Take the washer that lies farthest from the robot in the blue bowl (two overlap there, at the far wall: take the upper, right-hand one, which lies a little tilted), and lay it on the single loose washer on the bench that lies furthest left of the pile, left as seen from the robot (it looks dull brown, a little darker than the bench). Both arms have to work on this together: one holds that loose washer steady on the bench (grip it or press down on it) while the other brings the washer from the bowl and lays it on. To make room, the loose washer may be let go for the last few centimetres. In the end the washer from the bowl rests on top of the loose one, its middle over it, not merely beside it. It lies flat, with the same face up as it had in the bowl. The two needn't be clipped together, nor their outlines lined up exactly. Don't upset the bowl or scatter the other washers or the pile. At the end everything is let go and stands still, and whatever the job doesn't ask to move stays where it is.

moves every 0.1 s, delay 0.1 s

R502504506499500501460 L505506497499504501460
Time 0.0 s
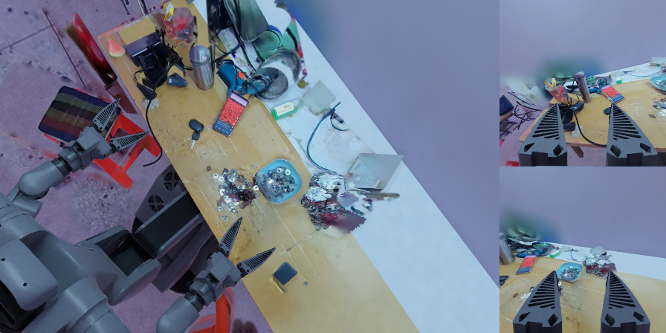C576 R510772267564536568574497432119e414730135 L414769357562534571564531429118e316736224

R505509512499500502460 L510511494498508501460
R509515524499500504460 L520521489495514501460e476520537
R513521532498501505460 L528529485493520502460e472528552
R518522540498501505460 L535534481493525504460
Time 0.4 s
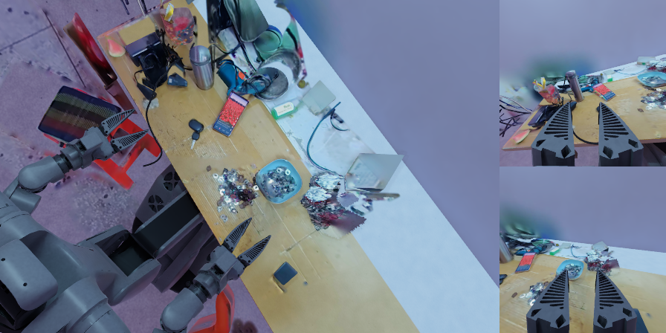C576 R512779272562541566573500432055e420741141 L418775354571538559552528419055e312741232

R521522544498501505480 L537535482493526503460
R523522545497501505500 L537535483492526503474
R523521545498501505500e539545562 L537535484492526503493
R523521545498501505500e534535562 L536534485493527503500
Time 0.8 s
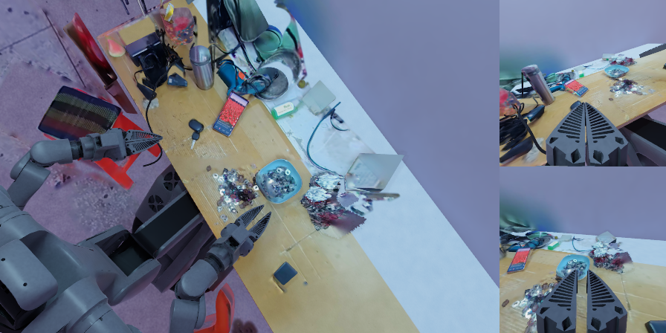C576 R518791288559551563572503431023e434763161 L433791344585548524518518403000e307754258

R522523544498502506500 L535535486493527504500
R521521542498502506500 L533532487494525503500
R519519539498501506500 L531528490495522503500e516498581
R515515532499501504500 L525523494496518502500e514491572
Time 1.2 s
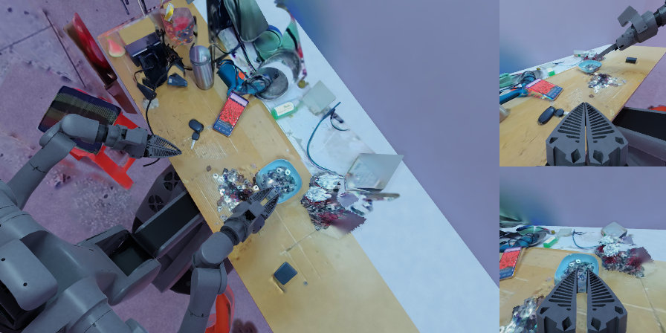C576 R525802303555559559570506429023e444773183 L446805335584552487481506402000e311761288

R511512527499501503500 L517520499497515503500
R508509518499501503500e504503528 L512513500498510502500
R507505513e502502521 L511506502499507500500
R504501507 L506502501500503499500e501489521
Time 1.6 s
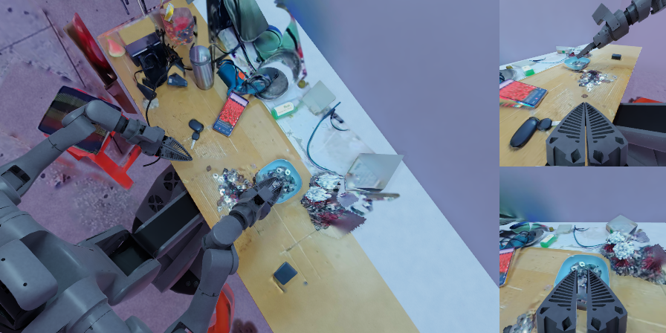C576 R529808312553562558569508428023e447776195 L453813333579553469463500407000e317759307

R502499503 L503499502e496489514
L498502502
hold
hold
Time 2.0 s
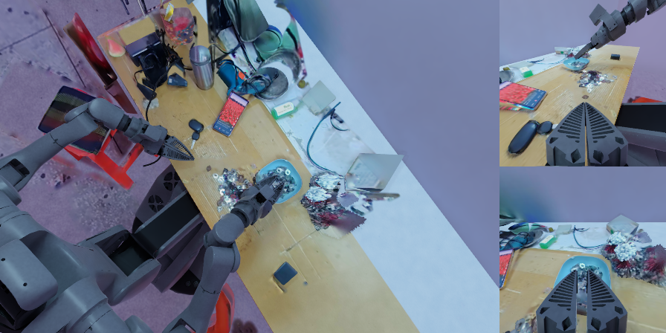C576 R529808313553562558569509428023e448776198 L454813333579553468462501408000e318756312

hold
R507504507499500501500 L509501495
R514507514498500503500 L518503491
R520509521497500504500 L527504490e514502513
R523509525497500504500 L532505490e518502515
R518509520498500503500 L523506495
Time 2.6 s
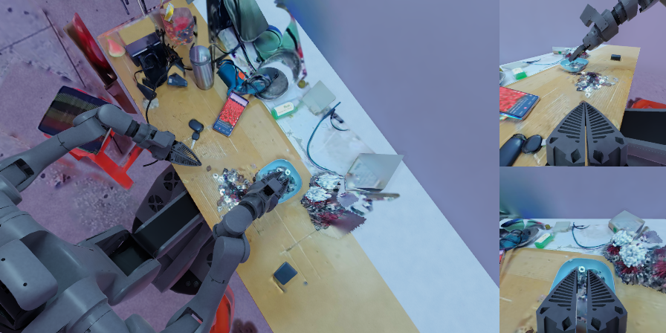C576 R535812318550567555568508427023e453775206 L462815328578553467461500408000e321758314

R510509515499499503500 L515508499
R504505508 L507507502
R501500504 L503502503
R498500502 L501500503
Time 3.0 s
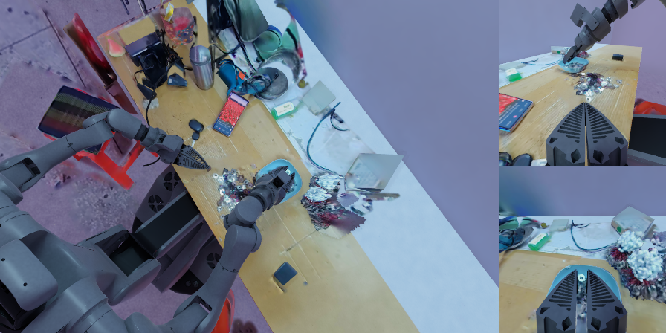C576 R539815323548569554568509428023e458774213 L467818326578552467461500408000e324759316

R498500501 L500501502
L500501502
hold
hold
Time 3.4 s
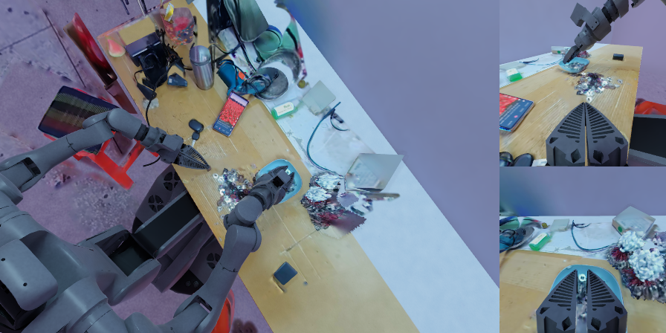C576 R539815323548569554569509428023e458774213 L467818327579553467461500408000e325759316

hold
hold
hold
L500501501
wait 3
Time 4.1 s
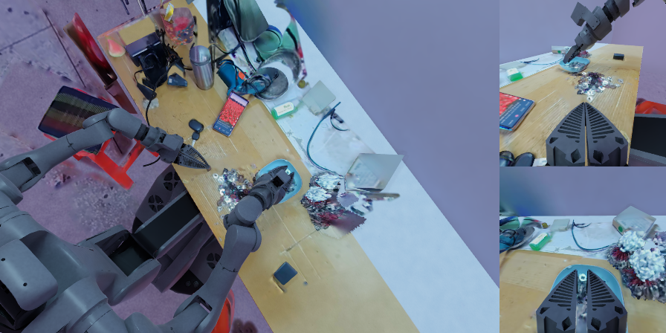C576 R539815323547569554569509428023e458774213 L467818327579553468462501408000e325759316

L500507499
L500509499
L500505499
L499503500
L499503500
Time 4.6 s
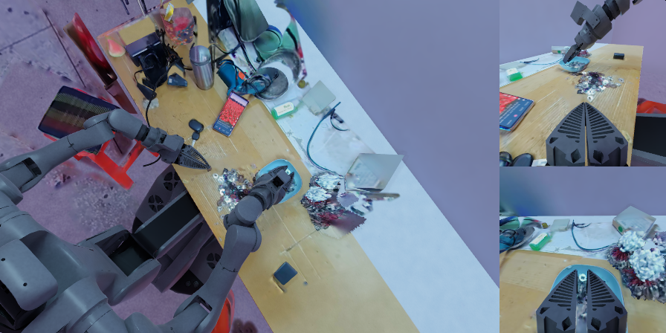C576 R539815323547569554569509428023e458774213 L467819327579552468461501408000e325759315

L499503499
L499503499
L499503499
L499503499
L499502499
L499502499
L499502499
L499502499
L499501499
R499501500
R499502500
R499503500 L499501499
R499504500
R499505500 L499501499
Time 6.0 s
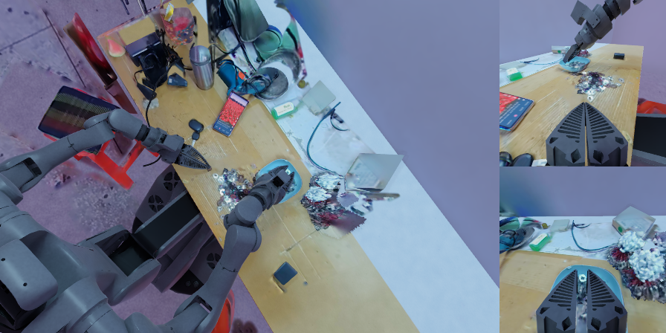C576 R539815324548569554569510428023e458774213 L467819327579552468462501408000e325759315

R499506499 L499501500
R500505499 L499500499
R500505499 L499500499
R500505499
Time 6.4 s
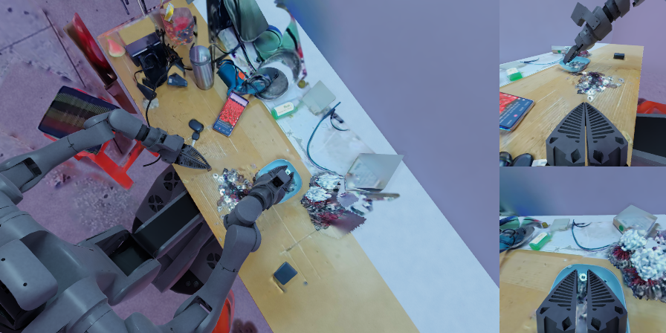C576 R539816324547569555569510428023e458774212 L467819327579552468462501408000e325759315

R500505499 L499501500
R499505499
R500505499
R500505499e502500493
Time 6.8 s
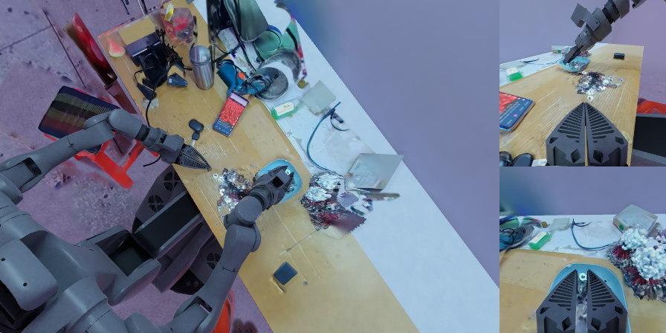C576 R539817324547569555569510428023e458774212 L467819327579553468462501408000e325759315

R500500500
hold
hold
hold
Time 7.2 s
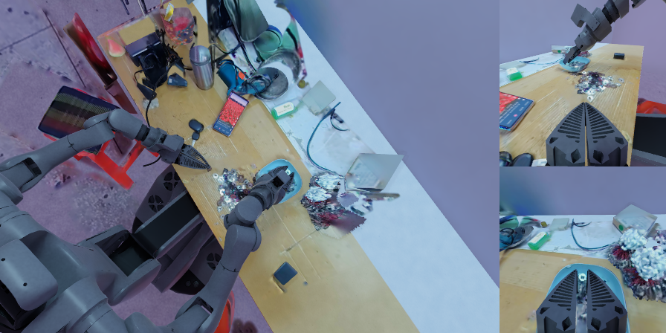C576 R539817324548569554569509428023e459774212 L467819327579553468462501408000e325759315

hold
R499502501
R500502501
R500502501501500500486
R499502500501500500486
R500502499500500500494 L499500500
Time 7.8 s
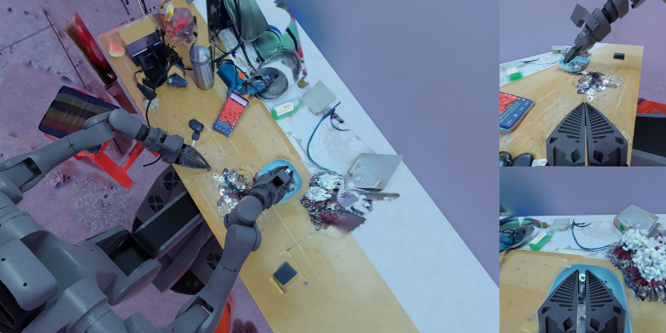C576 R539817324547569555569510428013e459774211 L467819327579553468462501408000e325759315

R500502498
R500502498
R500502498 L500499500
R500501499
R500501499
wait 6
R498491498500495499500 L499499500
R496482497499491498500
R481470497500482496500
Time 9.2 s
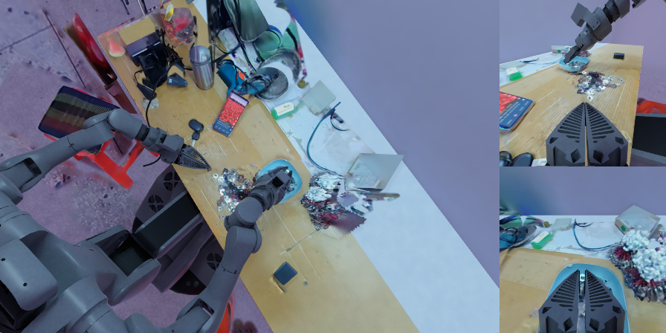C576 R538816324546569556572509431012e461773209 L467819327579553468461501408000e325759316

R465461500500475495500e538486461
R448474494499471494500e540479444 L500500499
R440487491499469492500
R433499489499468493500
